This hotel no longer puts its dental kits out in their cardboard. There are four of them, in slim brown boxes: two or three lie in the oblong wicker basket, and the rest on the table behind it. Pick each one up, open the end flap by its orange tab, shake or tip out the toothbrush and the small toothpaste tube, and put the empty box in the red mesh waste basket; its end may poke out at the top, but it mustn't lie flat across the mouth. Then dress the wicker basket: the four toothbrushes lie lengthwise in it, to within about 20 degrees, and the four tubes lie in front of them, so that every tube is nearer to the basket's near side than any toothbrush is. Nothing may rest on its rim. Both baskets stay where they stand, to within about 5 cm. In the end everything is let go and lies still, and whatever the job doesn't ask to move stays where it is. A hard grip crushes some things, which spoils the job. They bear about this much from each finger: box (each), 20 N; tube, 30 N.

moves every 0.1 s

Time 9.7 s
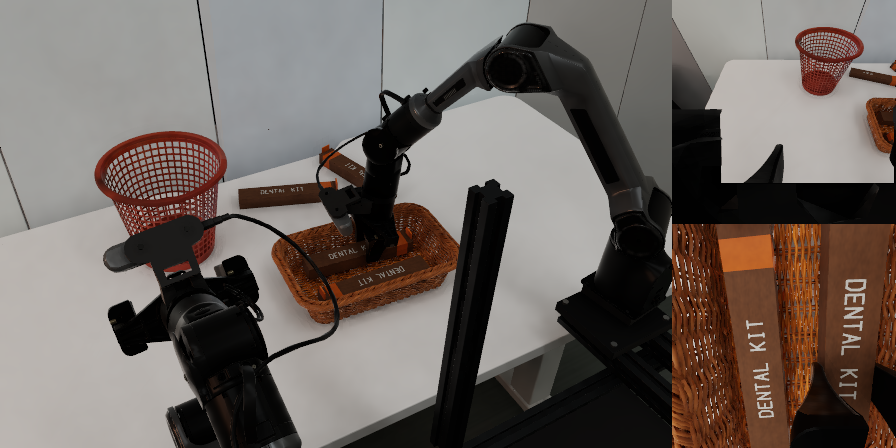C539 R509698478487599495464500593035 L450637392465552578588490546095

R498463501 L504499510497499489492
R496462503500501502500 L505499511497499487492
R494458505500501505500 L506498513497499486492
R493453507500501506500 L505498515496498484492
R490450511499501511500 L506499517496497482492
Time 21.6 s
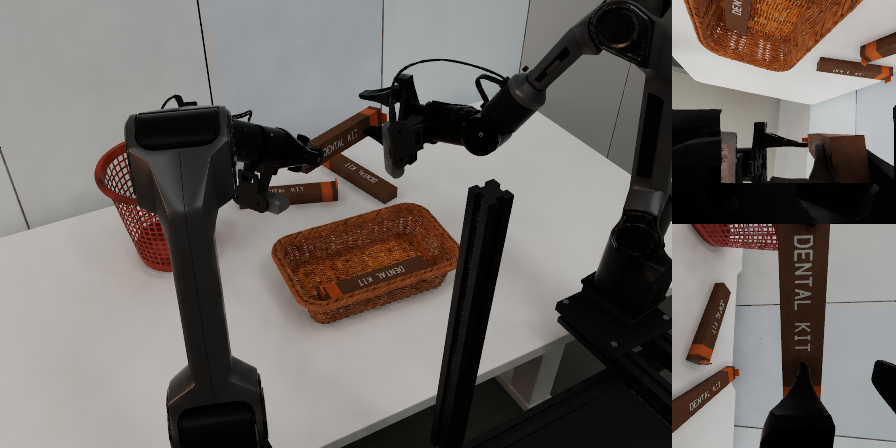C539 R508643503422516560490401513055 L487652482561553559425516564024

R508502526
R508504523
R510507520
R512507520500500498500
R511507520
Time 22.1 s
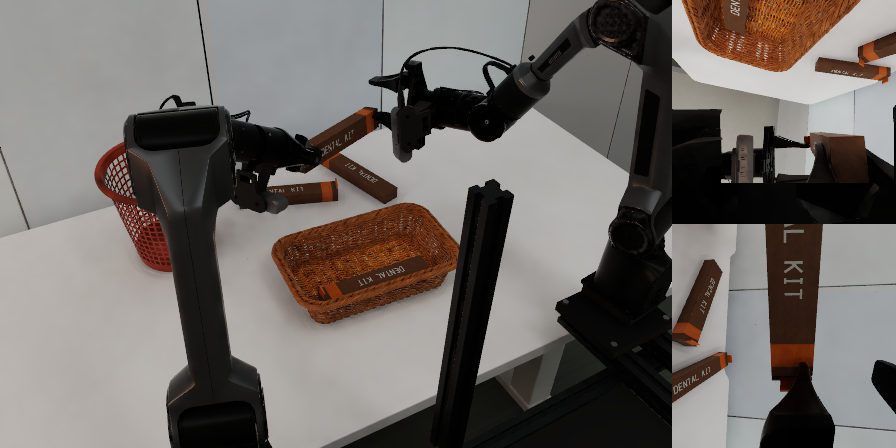C539 R512643512422515561490401512055 L486652482561553559424516563024

R510507520
R505508522
R501508523
R493508521
R487510516
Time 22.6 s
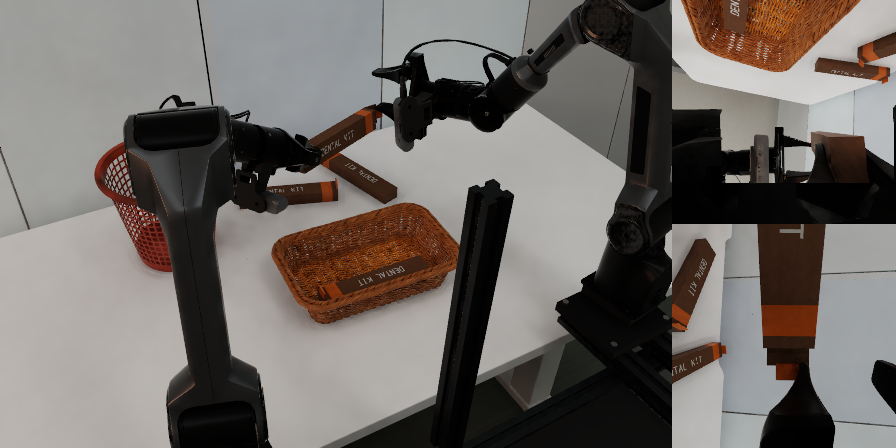C539 R513643521423515562490401512055 L486652482561553559424516563024

R490509516
R496509517
R505508514
R510507510
R511507506
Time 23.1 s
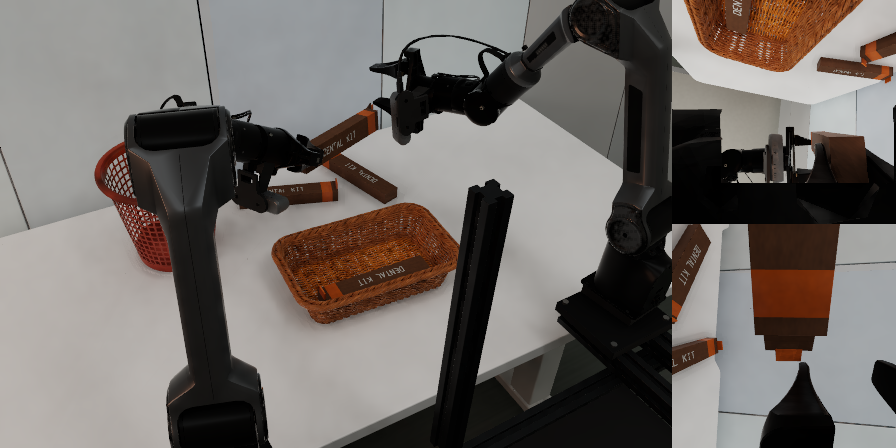C539 R514644527423515562490401512055 L487652482561553559425516564024

R509506504 L498500501
R509505502
R508505501
R509504501
R509503501
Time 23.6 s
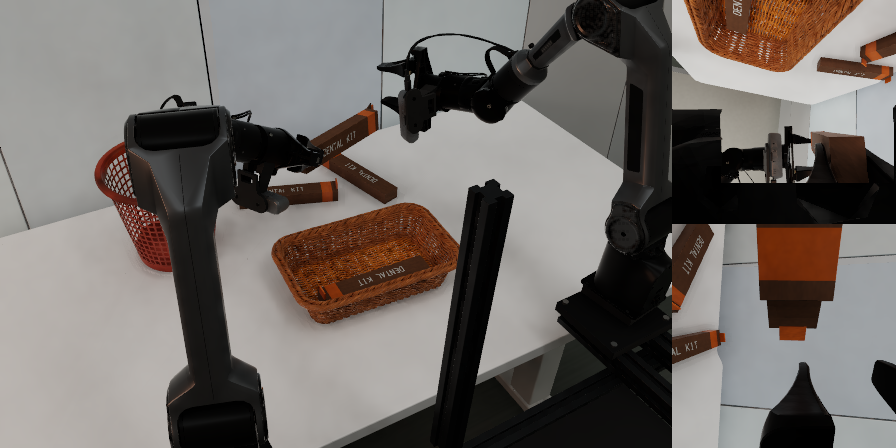C539 R517645529423516562489401513055 L487652482561553559425516564024

R506503499
R503503498
R501503497
R501503497
R501503497
R501503497
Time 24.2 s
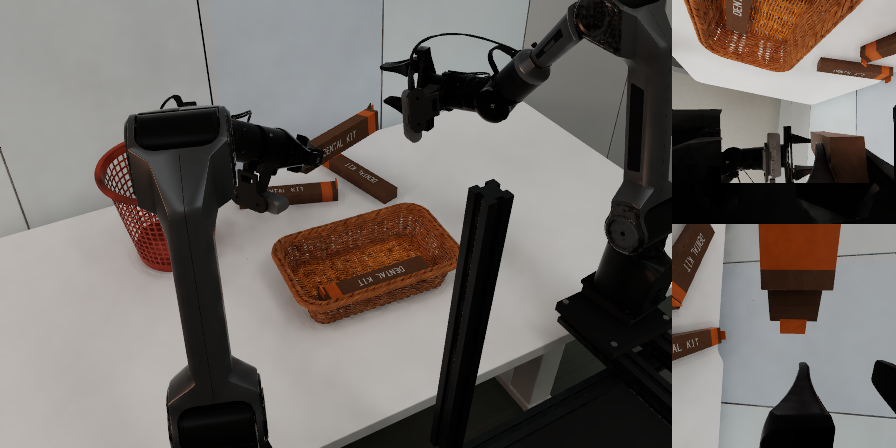C539 R518645529423516562489401513055 L487652482561553559425516564024

R501502498
R501501499
hold
hold
hold
R498504492495500498500 L488504492502501502500
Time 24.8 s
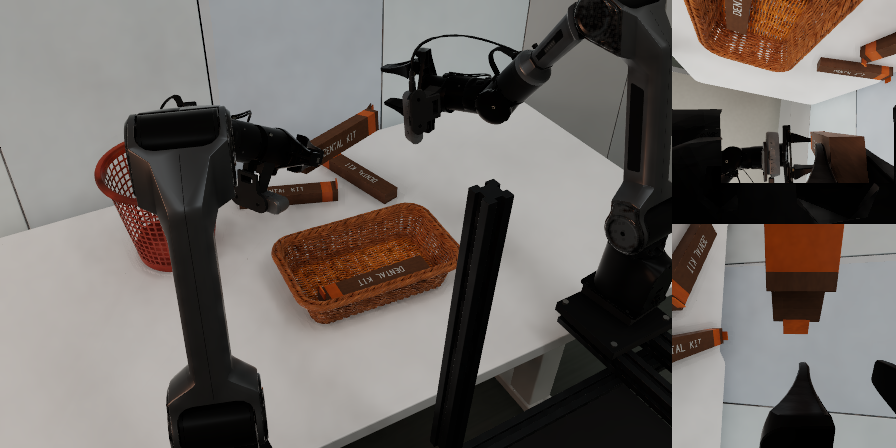C539 R518646529423517561489402513055 L487652482561553559425515564024

R496508484491500496500 L477509483504503505500
R495512478487500494500 L469512476506505507500
R494515475485501492500 L468511472507506507500
R495515475484502492500 L470510471507507507500
R495515475484502492500 L471509471507507507500
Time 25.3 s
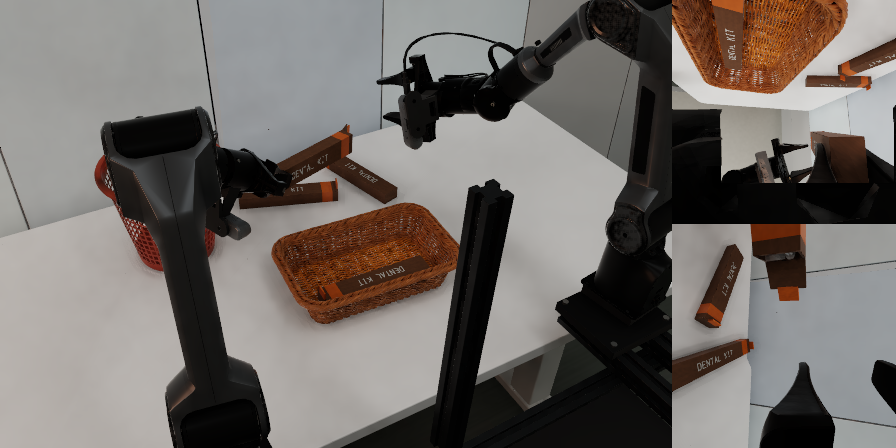C539 R516649520425532557482406528055 L473657473558555560427503568024

R495516474484502493500 L471510471507507507500
R495516474484502492500 L471510470507507507500
R496516474484502492500 L471510470507507507500
R496516473484502492500 L471510470507507507500
R495515473485502492500 L471510470507508507500
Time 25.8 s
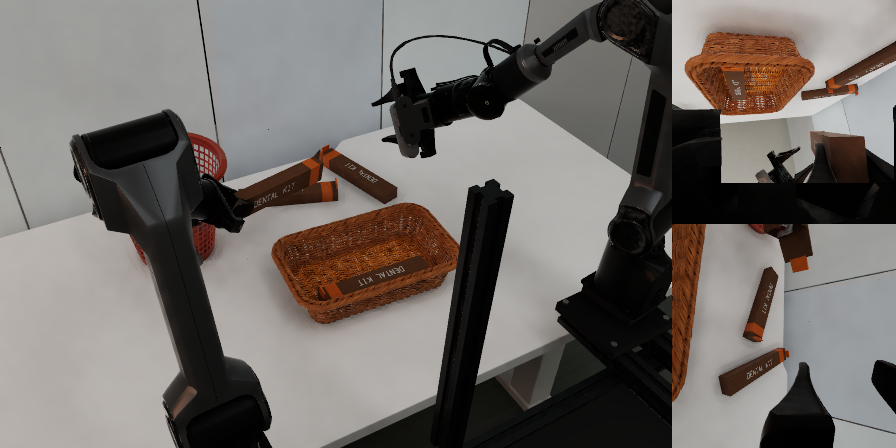C539 R515654509430550550473416547055 L459662462556556561432489573024

R494513474485502492500 L472510470507508507500
R493514470483503490500 L484506479505506505500
R492514467482504489500 L496503488502504502500
R491515463481503487500 L504501494
R492516462481504486500 L506499496500502498500
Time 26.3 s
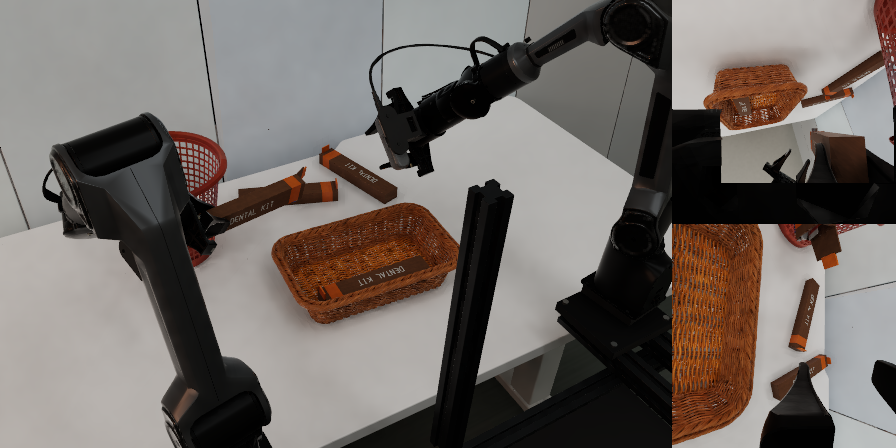C539 R513660498439568540465431563055 L452664457555557561437480575024

R492516461481504486500 L506499496500502498500
R493517461481505485500 L506499496500502498500
R493520461481505483500 L505499497
R494520461482505482500 L503499498
R494520460483505481500
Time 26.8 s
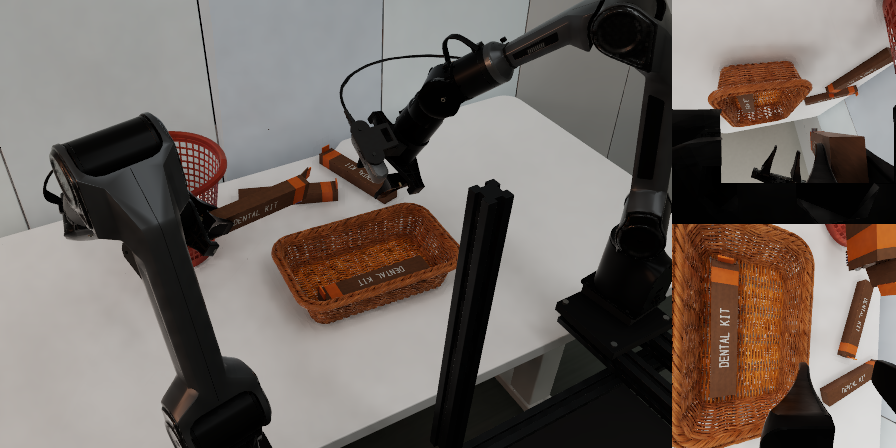C539 R509666482458588524458458581055 L453664456557556560438482576024

R495519460483505480500
R496518460484506480500
R496518460485506479500
R497517461487505480500
R497515465488504481500
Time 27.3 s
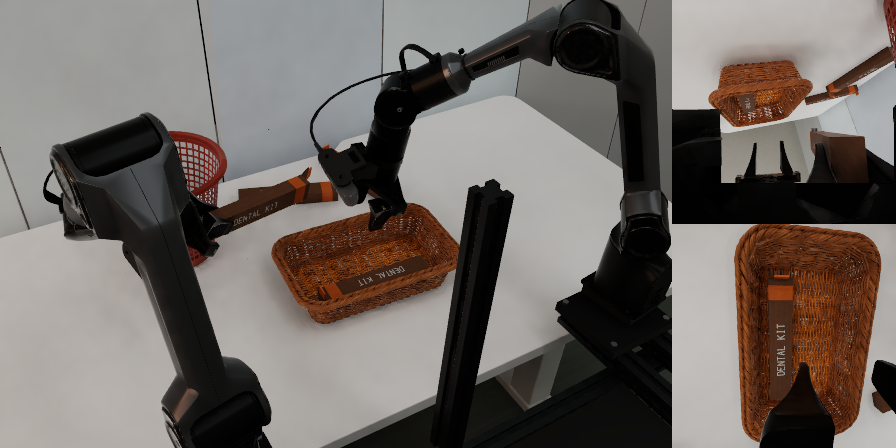C539 R507672467483598509457485589055 L453664456557556560438481576024

R499512471490503484500
R500513479493502488500
R501514485495501492500
R500514489497500494500
R500513490497500495500
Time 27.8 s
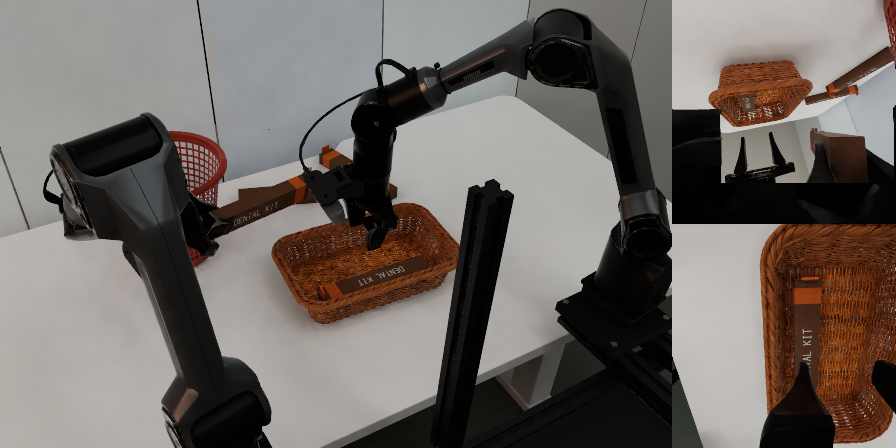C539 R507677462495600502459496591055 L453664456557556560438481576024

R499511491498500496500
R499510491498500496500
R498510492498500496500
R498510492497500496500
R499507493498499497500
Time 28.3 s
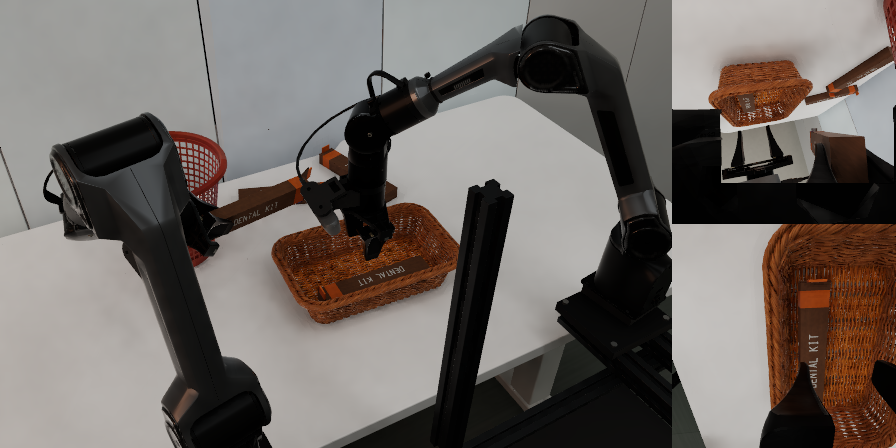C539 R506680460498600501460498592055 L453664456557556560438481576024

R501504493498499497500
R501502494
R501502495
R501502495
R501502495
R501501496
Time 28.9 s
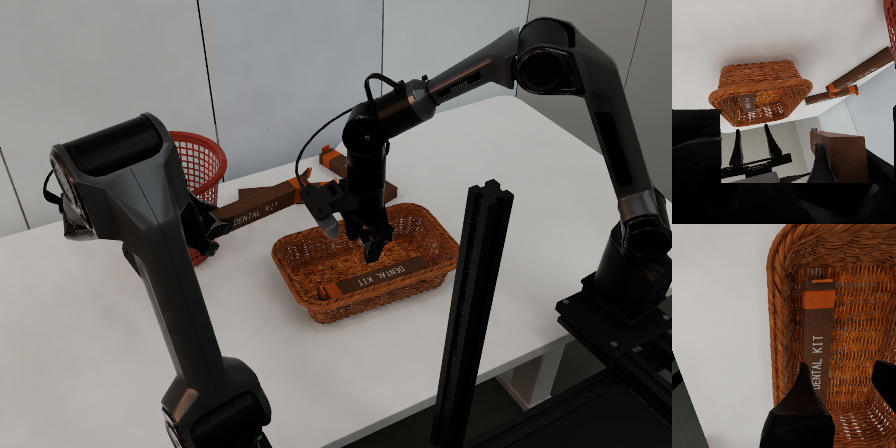C539 R506681459500600500460499592055 L453664456557556560438481576024

R500501497
hold
hold
hold
hold
R502515501
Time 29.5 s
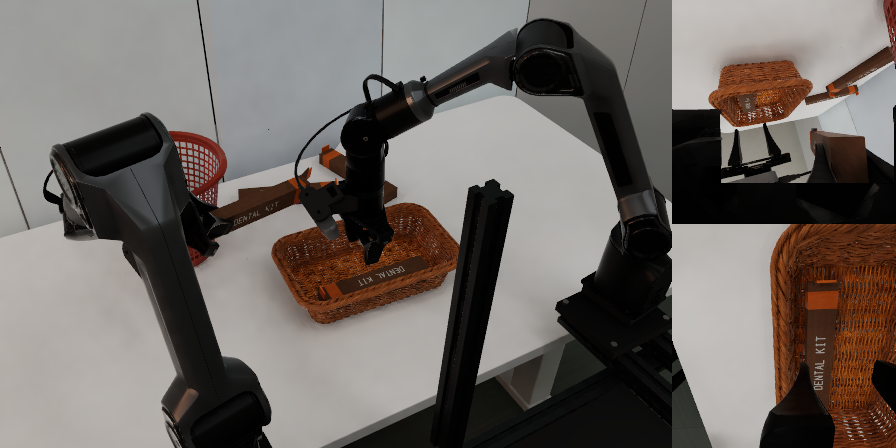C539 R506681459501600500460500592055 L453664456557556560438481576024

R504529502
R506536502
R504536502
R502530502
R501522502
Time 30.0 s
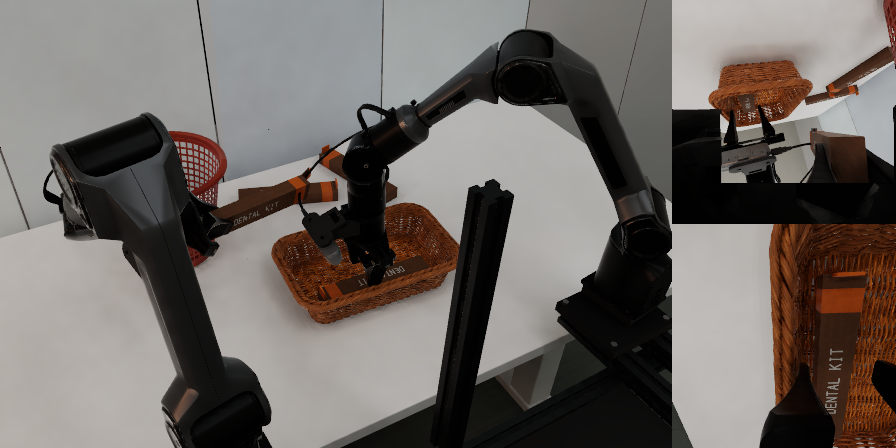C539 R507693458502600499460501591055 L453664456557556560438481576024

R501519502
R502516503
R502515503
R503511502
R503510502
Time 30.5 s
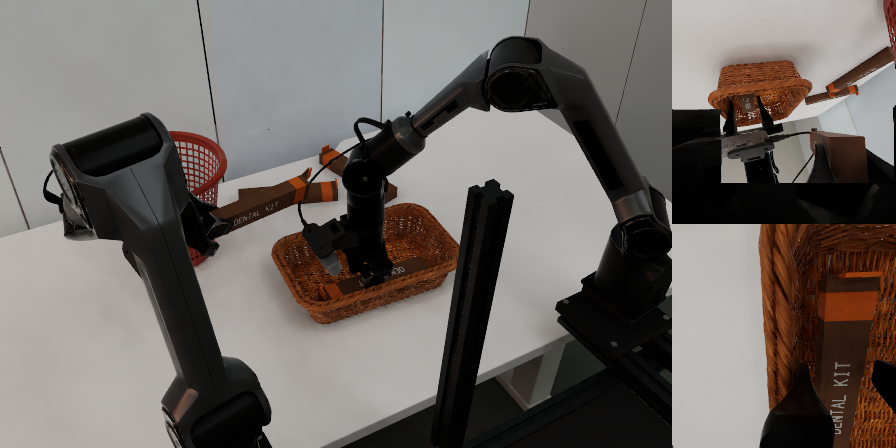C539 R507698458501600500460501592055 L453664456557556560438481576024

R503511502
R503512502
R503512502
R502510502
R502507502
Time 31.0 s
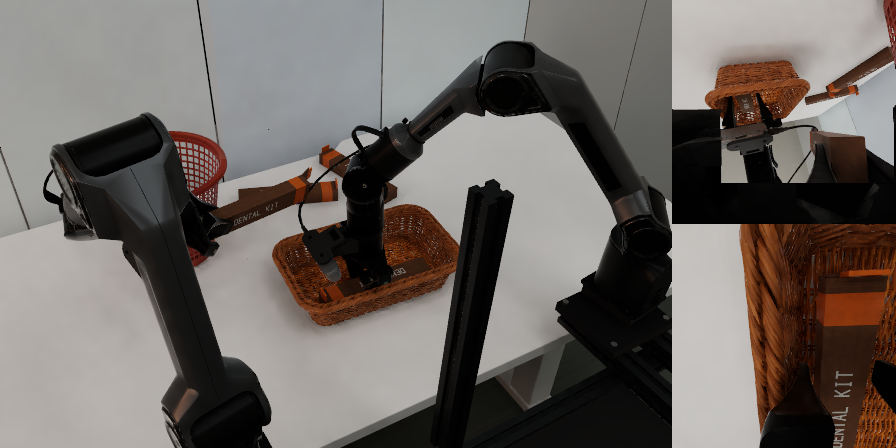C539 R507701458501600499460501592055 L453664456557556560438481576024

R502505502
R502503502
R502502502
R502502502
R502502502
R502502502
R502502502
